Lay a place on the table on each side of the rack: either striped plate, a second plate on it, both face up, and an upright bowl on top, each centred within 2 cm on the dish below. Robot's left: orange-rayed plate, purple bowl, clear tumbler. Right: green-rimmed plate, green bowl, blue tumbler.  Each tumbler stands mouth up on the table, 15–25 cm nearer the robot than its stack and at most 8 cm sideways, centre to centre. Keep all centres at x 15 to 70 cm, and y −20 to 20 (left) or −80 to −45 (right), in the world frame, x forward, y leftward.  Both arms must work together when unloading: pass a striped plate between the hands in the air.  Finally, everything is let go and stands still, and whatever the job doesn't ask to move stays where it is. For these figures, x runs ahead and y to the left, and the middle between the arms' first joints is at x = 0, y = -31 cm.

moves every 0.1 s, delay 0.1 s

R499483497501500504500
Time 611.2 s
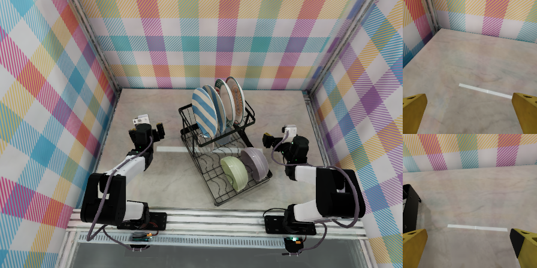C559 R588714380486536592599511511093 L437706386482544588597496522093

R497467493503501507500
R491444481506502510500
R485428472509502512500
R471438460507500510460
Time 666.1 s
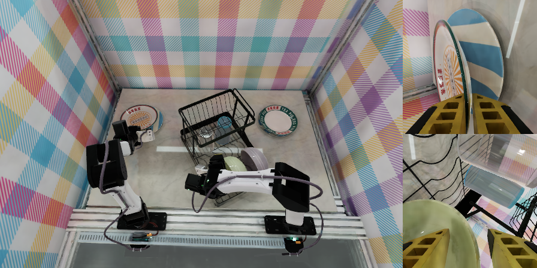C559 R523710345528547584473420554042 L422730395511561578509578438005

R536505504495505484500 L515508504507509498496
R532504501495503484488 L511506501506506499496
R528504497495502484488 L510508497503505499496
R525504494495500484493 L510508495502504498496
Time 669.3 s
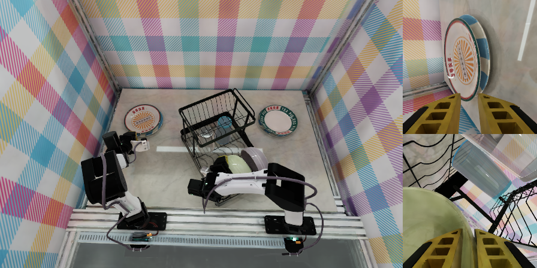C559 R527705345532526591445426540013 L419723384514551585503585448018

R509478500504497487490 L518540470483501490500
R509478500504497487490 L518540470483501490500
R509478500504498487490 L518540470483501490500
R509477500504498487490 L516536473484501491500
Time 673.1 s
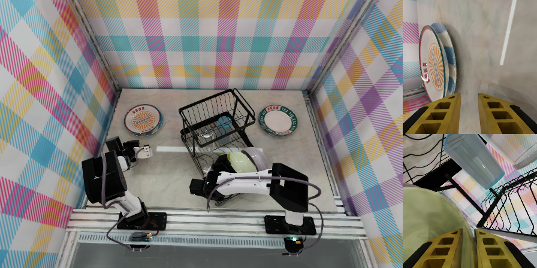C559 R529699346532519593437431536013 L422733376518562576509576436018

R500504500
R500503500
R502500501495500503490 L510490502500498498500
R503497503491501507490 L520481503500496497500
R503490504489501512490 L543476492495495492500
R502485504489501515490 L556472481490494488500
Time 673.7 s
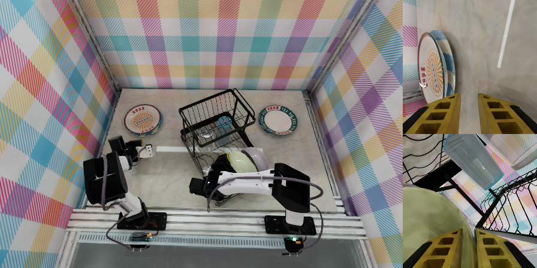C559 R529697346531523592439430538013 L430730376522563575512574434018

R501485501489501520490 L563478467485493484524
R498487498489501523490 L563488457481492482524
R496480495486501532490 L560494450479493483513
R494473492484501540490 L558495447479494484500
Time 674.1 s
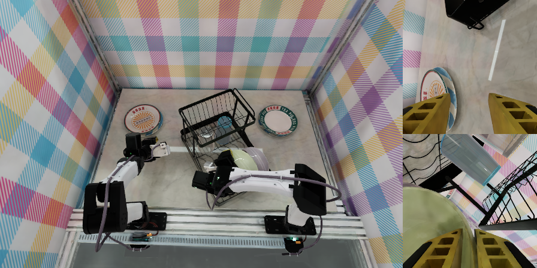C559 R530691345527534590451424544012 L454721366535566566521563426041

R495467490483500546490 L555493446481495485500
R495465488482500548490 L554491446482496485500
R497464488482499549490 L553491448483497484500
R497461489482498550490 L553490450484498483500
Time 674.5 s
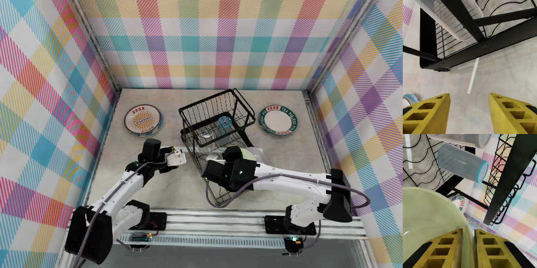C559 R532681342514550586479417552012 L474717350548570553524547415041

R505454494485499551490 L559487459484497480500
R511445499488500553490 L567482468485496477500
R523441508494503550490 L574478480484492476500
R531439515499505546490 L581471493484489473500
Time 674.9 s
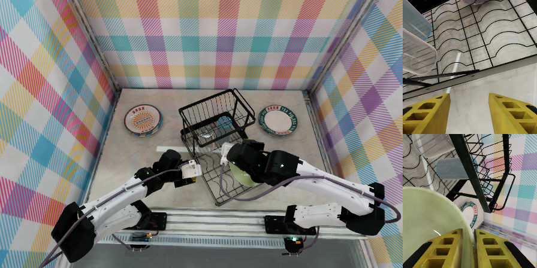C559 R545666342495559580519422559012 L497718329563572530523519405041

R538448523504510538490 L588464505485485471500
R540455529507513531490 L594458512486482468500
R540474536506516524490 L597458514486481466500
R540487543505517521490 L597460514485480466500
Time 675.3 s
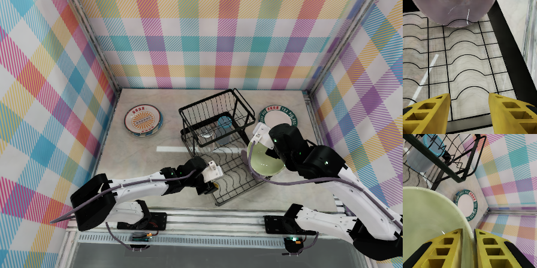C559 R570658348507558581547426548012 L522719323571568518533491406041

R537503551503518521490 L597462512484481464500
R532517558502519522490 L598462510483481463500
R522527568502516525490 L571461511490485469500
R518529576505514529490 L544458514496488476500
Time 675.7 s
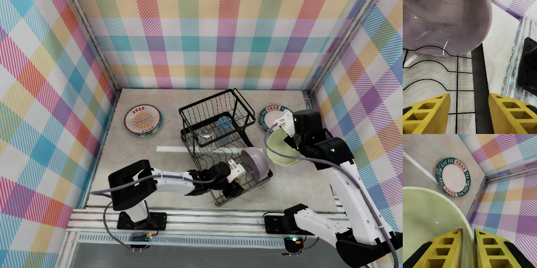C559 R593667357531567567565433537012 L547721319580558514541463417041

R514524582511513533490 L523456516502491481500
R512517587518512535490 L517460516505493485500
R508511593523510536490 L515464515506495487500
R506506599527509536490 L514466515507495489500
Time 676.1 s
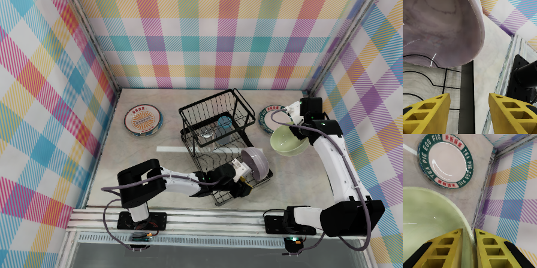C559 R607684372533577554583449523012 L549719320583553515542457421041

R506503602530509536490 L513467514507496489500
R506499605534509536490 L513467514508496489500
R507497605537508536490 L513468514508496489500
R508499604537507536490 L513468513508496490500
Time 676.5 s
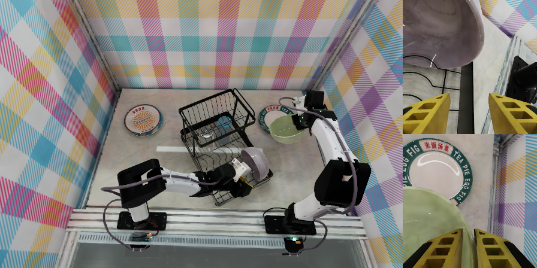C559 R616700390527580553594467502012 L550718320584553516542456421041

R510502602538506536490 L512469514508496490500
R512503600538506536490 L512469514507496490500
R503486581536502529490 L512469513507496490500
R493468563533497521490 L512469513507496490500
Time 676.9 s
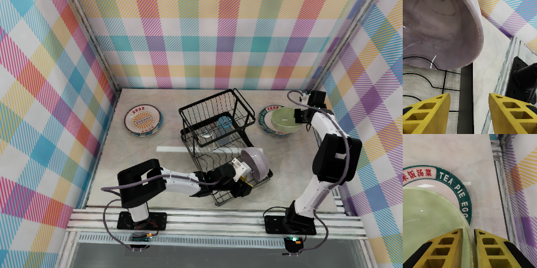C559 R626717407519579558598489483012 L550718320584552516542456421041

R485452549531494515490 L512469513508496490500
R484447546530492512490 L512469514508496490500
R484450543528492511490 L512469513508496490500
R485451541526492510490 L512469513508496490500
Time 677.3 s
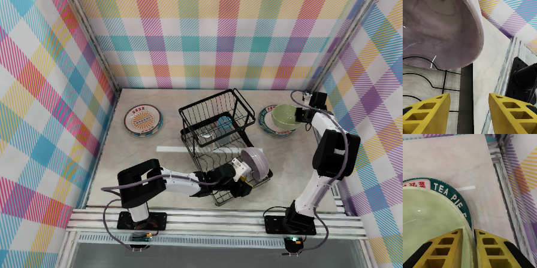C559 R626717409518577561598494480012 L550718320584552516543456421041

R485452540526492510490 L512470513507496490500
R485453539526492510490 L512470513507497490500
R485455538525492510490 L512470513507497490500
R485455538525492510490 L512470513508497490500
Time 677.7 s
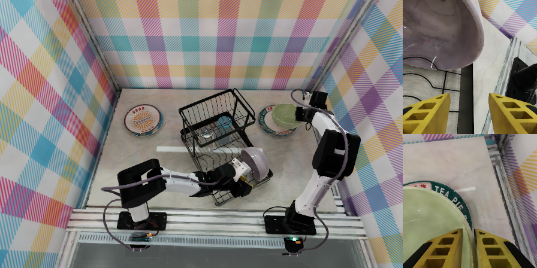C559 R626716410518577562598494479012 L550718320584552516543456421041

R485455538525492510490 L512470512508497491500
R485455538525492510490 L512470512508497491500
R485455538525491510490 L512470513508496491500
R485455538525491510490 L512470513507497491500
R485457537524491508490 L512470513507497491500
R485460534523492508490 L512470513507497491500
R486461533522492507490 L512470512508497491500
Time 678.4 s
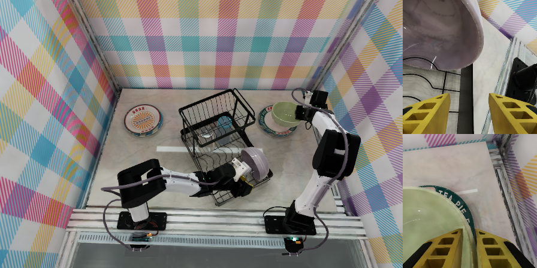C559 R626715411516575564598497480012 L550718320584552516543456421041

R487461532522492507490 L512470512508497491500
R487462532522492507490 L512470512507497491500
R488461532522492507490 L512470513507497491500
R487462532522492507490 L511471513507497491500
R487462532522492507490 L512470512508497491500
R487462532522492507490 L512471512508497491500
R487462532522492507490 L512471512507497491500
R487462532521492507490 L511470513507497491500
R487463531521492506490 L512471512507497491500
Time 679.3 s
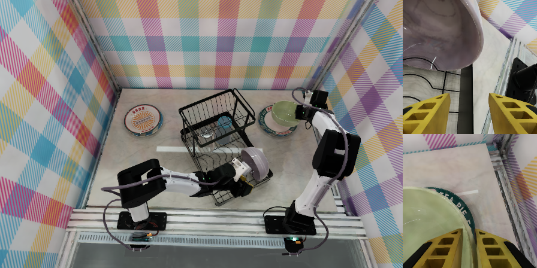C559 R626714412515574565598498479012 L550718320584552516543456421041

R488465529520492506490 L512471512507497491500
R488466528519492506490 L512471512508497491500
R488466528519492506490 L511471512508496491500
R488466528519492505490 L511471512507497491500
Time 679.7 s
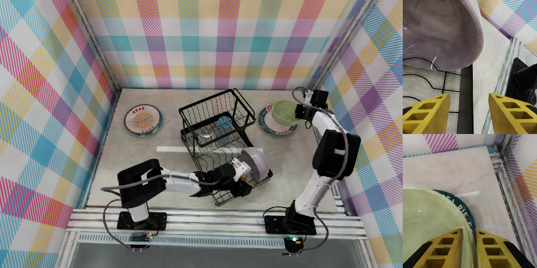C559 R625714412515574566598499480012 L550718320584552516543456421041

R488466528519492505490 L511471513507497491500
R482478532520488505490 L520467516508496490500
R476490537521485506490 L528464519509496489500
R473499540522483506490 L535462522509496488500
R470511538520482505490 L536464523509495489500
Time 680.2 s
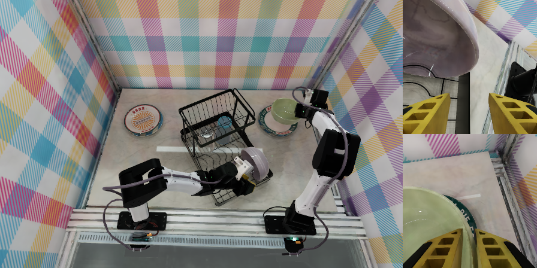C559 R625714416512570571598501482012 L554715322586549517541456420041

R471512530517483505490 L533468522508495489500
R473507525516485505490 L532470522508496490500
R478498523517487504490 L529474520508496491500
R481493523518488504490 L527477520507496491500
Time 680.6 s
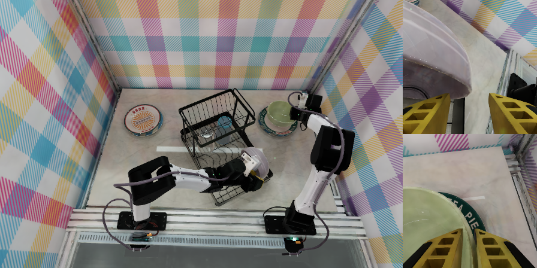C559 R622722418508570571599502487012 L561713325587546518541456420041

R482490521517489504490 L525479520507496492500
R482489520515489504490 L524479520507496492500
R483498514511490504525 L520477518507496492489
R484507509507491504525 L515476515507496492489
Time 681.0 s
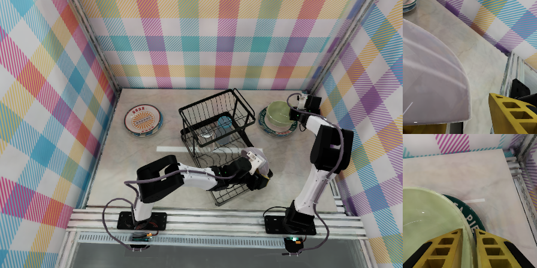C559 R622723419508568573599502487015 L567714327587546519540456420039

R485511506505491504519 L511476513507496492463
R486518501501492504500 L510476513507496492469
R487508501501493504500 L510476513507496492488
R488497501501493504500 L510475512507497492493
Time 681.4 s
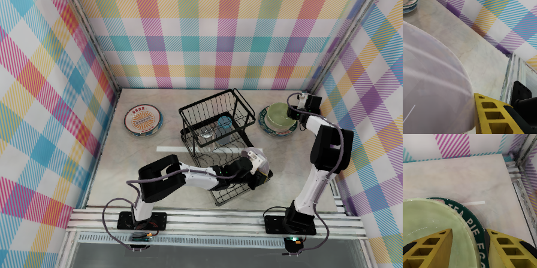C559 R622722420508566575599502488036 L567714327587546519541456421008

R490487502501494503500 L510475512507497492493
R491474504502494503500 L510475512507497492493
R492462506504495502500 L507467509511497485493
R492455505505495502500 L504458508516497478493
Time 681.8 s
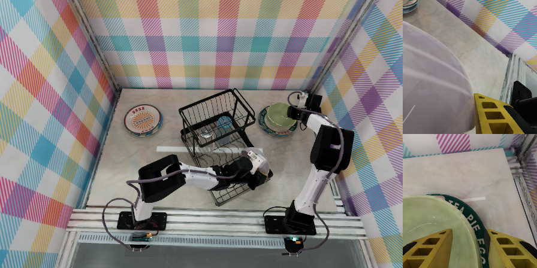C559 R622720420507570571599502488036 L567714328587546520541456421008

R492462503506495502500 L501450507520497472493
R492473503506495502500 L501442506522497469493
R491485503505494502500 L500440507522496468493
R491491504504494502500 L500440507522496467492
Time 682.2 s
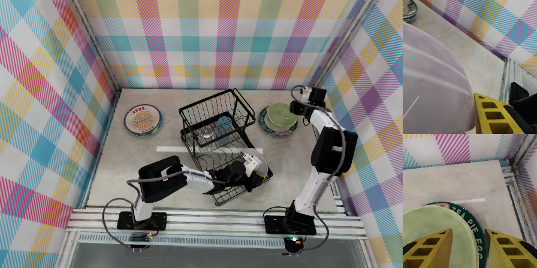C559 R622713420508569572599502487036 L565714326591535521536455418008

R492490506505494502500 L500440507523496466493
R492488507506495502500 L500439507523495466493
R492488508507495502500 L499436508523495465493
R492488508507494502500 L497434507523495465493
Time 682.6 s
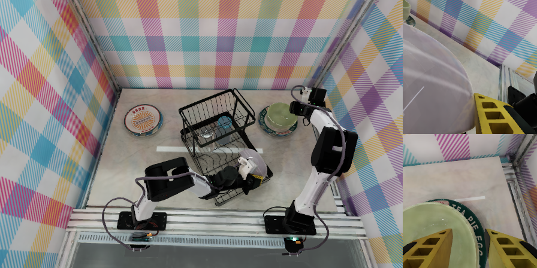C559 R622713419508570571599502487036 L564714326596518523528457414008

R492488508507494502500 L500423508523494465493
R492488508507494502500 L503411509522495464493
R491488508507494502500 L502412509520495468493
R492488508507494502500 L502415508519495470493
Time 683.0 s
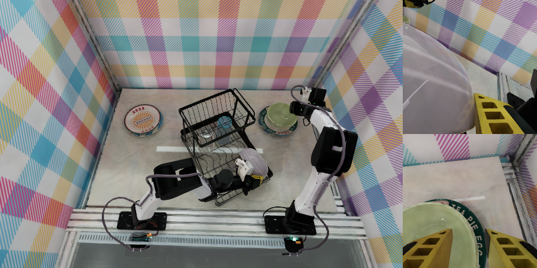C559 R622713419508570571599502487036 L564712326597506524524458412008

R492488508507494502500 L502419508518495472493
R491488508507494502500 L502421508518495473493
R491488508507494502500 L501421508518495473493
R492488508507494502500 L501421508518495473493
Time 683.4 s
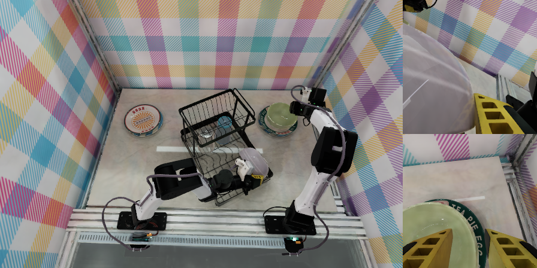C559 R622713419508570571599502487036 L564712326597505524524458412008

R492488508507494502500 L501421508518495473493
R492488508507494502500 L501421508518495473493
R491488508507494502500 L501421508518495474493
R492488508507494502500 L501421508518495474493
R492489507507495502500 L501423507517495474493
R492489507506495502500 L500425507516496474493
R492489507507495502500 L499430506515496476493
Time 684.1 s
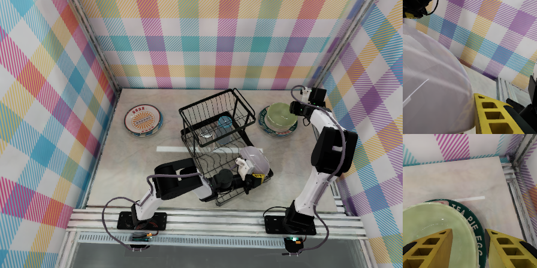C559 R622713419508570571599502487036 L565708327597501525523460411008

R493489507507495502500 L498435505514496478493
R493489507507495502500 L498439504513496479493
R493489507506495502500 L497440504513496480493
R492489507506495502500 L497440505513496480493
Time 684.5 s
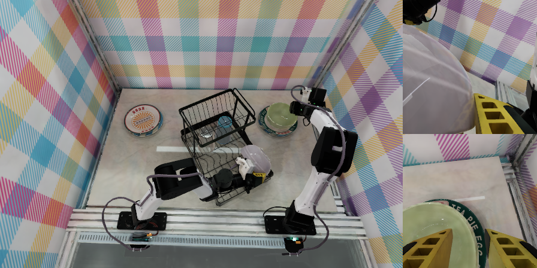C559 R622713419508570571599502487036 L565707327597499525522461411008

R492489507507495502500 L497440505513496480493
R492488507507495502500 L497440505513496480493
R492489507506495502500 L497440504512496480493
R493489507506495502500 L497441504512496480493
R493489507506495502500 L497443504512496480493
R492489507507495502500 L497445503511497481493
R492489507507495502500 L497447502510497482493
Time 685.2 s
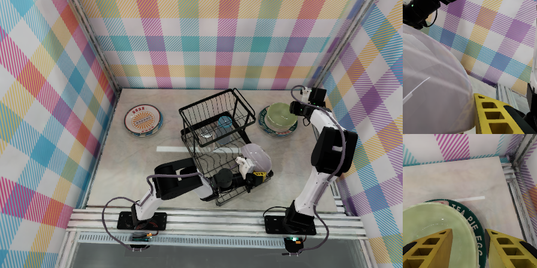C559 R622713419508570571599502487036 L566705328597496526522462410008

R493489507506495502500 L496449502510498482493
R493489507506495502500 L496450502509498483493
R493489507506495502500 L496450502509498483493
R492489507507495502500 L499438502505498491493
R492489507507495502500 L502426504501498499493
R493489507506495502500 L502415494504498500493
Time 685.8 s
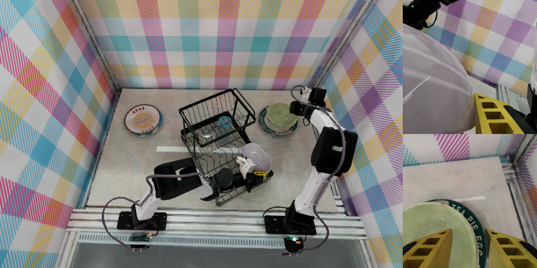C559 R622713419508570571599502487036 L566704328597502526525462411008

R493489507506495502500 L501406485509498496493
R481488496507496501500 L495405469515499496493
R469487485509497499500 L489412458517499502493
R453484464510499497500 L476415463520497507493
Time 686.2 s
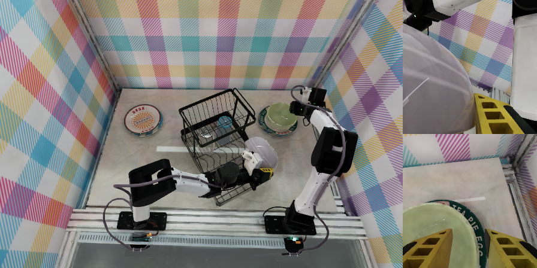C559 R620713417507569572599502488036 L566684319597506524525469408008

R444480452511501494500 L465411473523494507493
R446478445513503494540 L450415495526490509493
R453479443516505494540 L441425510527487512493
R458484441517506496533 L432438525527484517493
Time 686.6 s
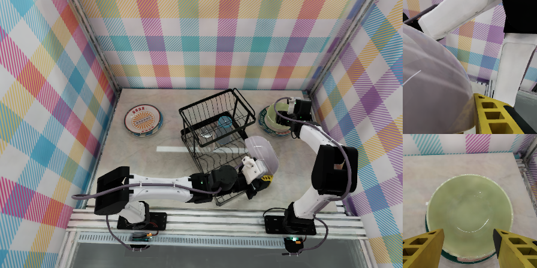C559 R599708398510564576599495491075 L554664311595513527528491405008

R458490440518506497513 L426447532526483520493
R455491442520503501507 L420454538525482522493
R453490444522502503500 L417458539524482522493
R448487452523499507500 L415462537522483522493
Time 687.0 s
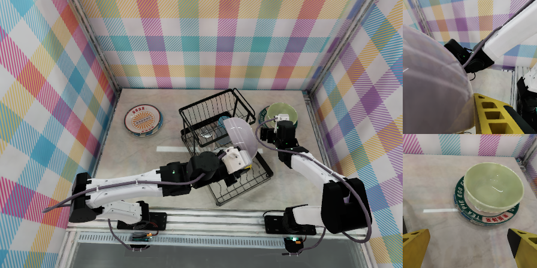C559 R580706376511552585599492492088 L533653322586527544540520411008

R442484459523497509500 L415465536520483523493
R438488467520496509500 L415472537517482524493
R437494470517496507500 L415478538515481525493
R438501471515496505500 L418491541511479529493
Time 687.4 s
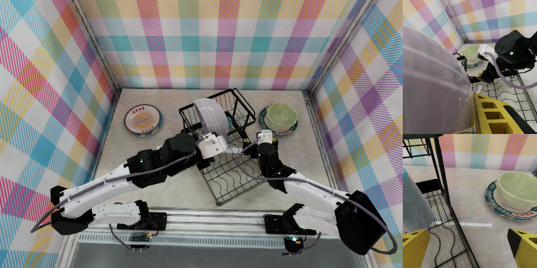C559 R556702364497535594600496504088 L509648335568540562545544422008

R439511470512495502500 L421500543507479532493
R441520473511492502500 L423506543503478533493
R441524476510488503500 L424511544500478533493
R443523490509483507500 L424516542496479534493
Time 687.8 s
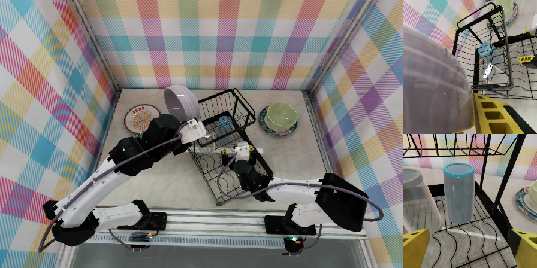C559 R532708355485527595598493517088 L485653350535558574543560433008

R443519500508478510500 L424517541493480533493
R445511510509473513500 L424517540490482532493
R443503515511468515500 L425517539488483532493
R457493510510474514500 L426521538484486531493
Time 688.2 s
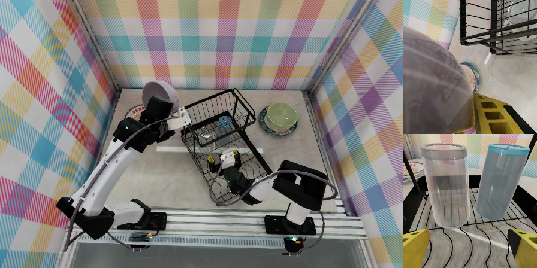C559 R518719358467523591594496535088 L462664364498575566535562430008

R470486501509480511500 L427523537481488530493
R481484493507486508500 L429527537479492528493
R486490493505490506500 L431529536478494527493
R491496494503493503500 L436532537477499525493
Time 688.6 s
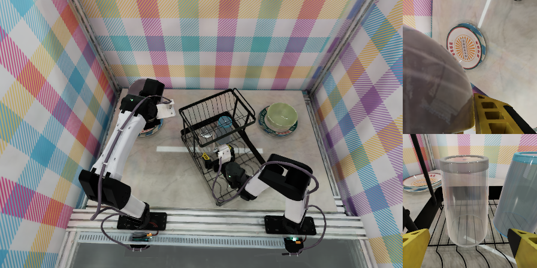C559 R513716361456515588589501545088 L442677378470585543527551418008

R493499495503494502500 L440534538476502524493
R494501495502494501500 L446538539477505522493
R494501495502495501500 L449542539476507521493
R494502495502495501500 L453546536477509520493
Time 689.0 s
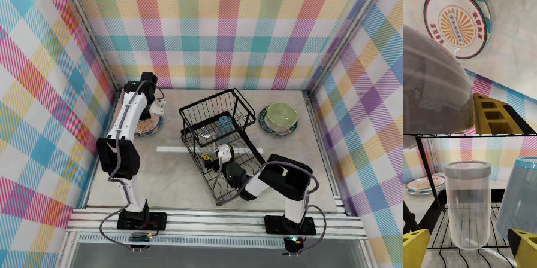C559 R513715361455514588589502546088 L427694393456587522515531406008

R495502495502495501500 L455549535477510519493
R495502495502495501500 L467529520485507515493
R495503495501495501500 L478507510493504512493
R495503495501495501500 L486487501499501509493
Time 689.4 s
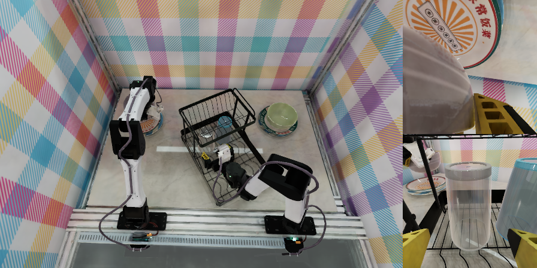C559 R513714361455514588589502546088 L419712401449586508502511401008

R495504495501495500500 L488479500502499509493
R495504495501495500500 L489481499503498508493
R495504495501495500500 L490484497502498508493
R495504495501495500500 L490485497502498507493
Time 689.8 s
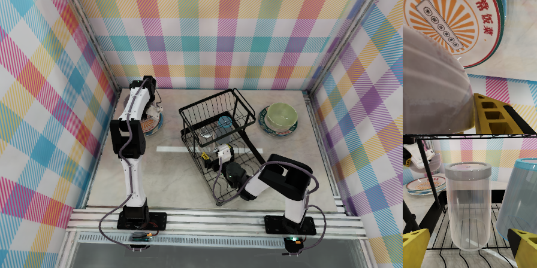C559 R513714361455514588589502546088 L418710402448585509501511401008

R495504495501495500500 L490485497502497507493
R496504496501496500500 L490485497502497507493
R498504497501497500500 L490485497502497507493
R499502498 L490485497502497507493
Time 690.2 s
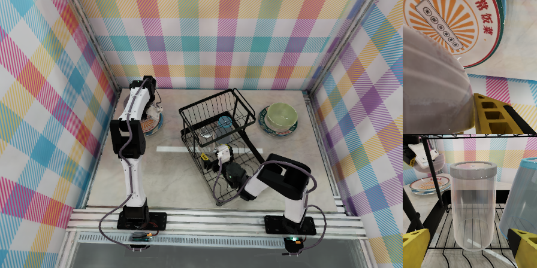C559 R511715360452513587587501549088 L418710402448585509500511401008

R500501498 L491485497502497507493
R501502498 L490485497502497507493
R501503498 L490485497502497507493
R501503499 L490485497502497507493
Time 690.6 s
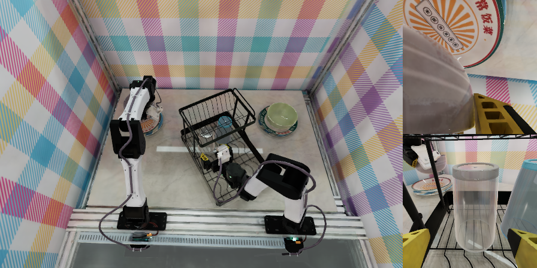C559 R511714360451512586587502549088 L418710402448585509500511401008

R501504499 L490485497502497507493
R501504498 L490485497502497507493
R502504499 L492486497502497506493
R502503499 L493488497502497505493
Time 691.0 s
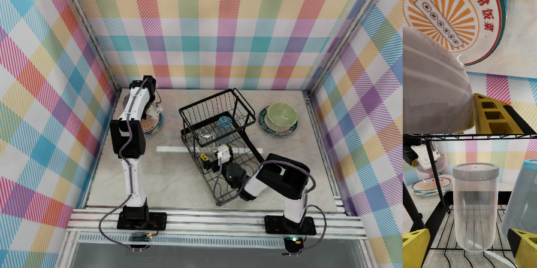C559 R511714360451512586587502549088 L417709403445583510500512401008

R502504499 L496491497502498503493
R502504498 L497492497501498502493
R502504498 L498493496
R502504499 L498493496
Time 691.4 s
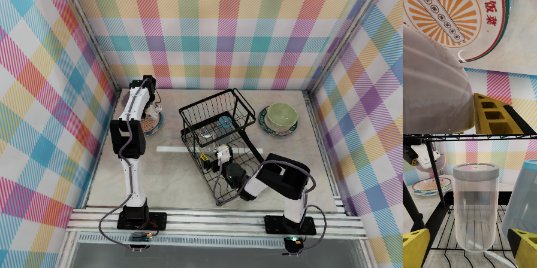C559 R511714360451512586587502549088 L416708403444582510500513401008

R502504499 L498494496
R502504499 L498493496
R498508508501501499500 L499507493502497500493
R495512518502503499500 L499521490502496499493
R491513525503504500500 L500532486501496499493
R490508529504505501500 L501534487502496498493
R491504528504504501500 L500525494505496498493
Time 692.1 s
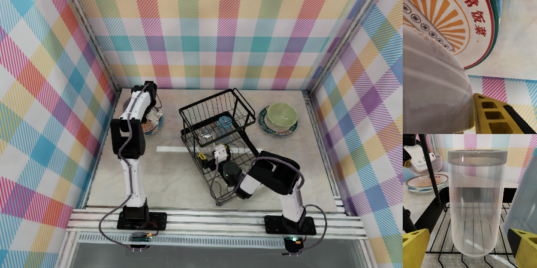C559 R509719365453512587588500547088 L416717399444582505501507400008

R491504525503504500500 L501517500507496498493
R493507523501503498500 L501512503507497498493
R493511520499503497500 L501514501506497498493
R494512520498503496500 L501511498504497498493
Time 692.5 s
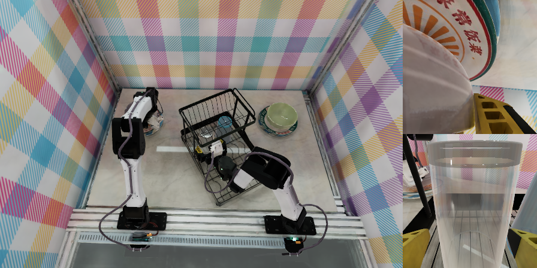C559 R505720374456508590590499544088 L416725399444582507502510400008

R494514520497503496500 L501508496502497498493
R497514514497502495500 L502509493500498497529
R500515508497501495500 L503514489497499496529
R502514503497501495500 L504516486495499496521
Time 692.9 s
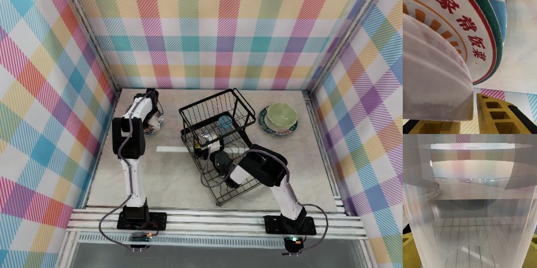C559 R503720378458508590591499542088 L416726400444582509503513401035

R502513502497501496500 L505518480491500495500
R502512502497501496480 L505507479491499495500
R502511502497501497480 L505495480491500495500
R502511502497501497489 L505484480491500495500
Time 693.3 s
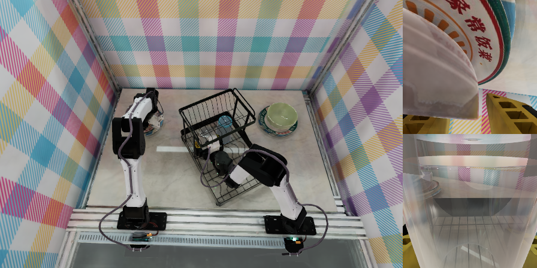C559 R503721378458508590591498542077 L416725400444582509503513401036

R502511502497501497491 L505475481492500495500
R502511502497501497491 L505470481492500495500
R502511502497501497491 L505469478491500495500
R504502497498501497490 L508481477494499491500
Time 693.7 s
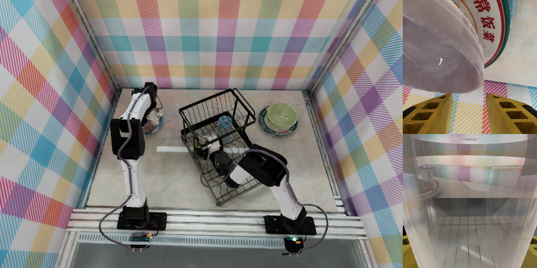C559 R503721378458508590591498542077 L416714402444582511503515401036

R507492491498501498490 L511494476497499487500
R511490480497499499490 L517497473501498483500
R515487471496497499490 L522497472504497480500
R517487464496496500490 L532495472507497477500
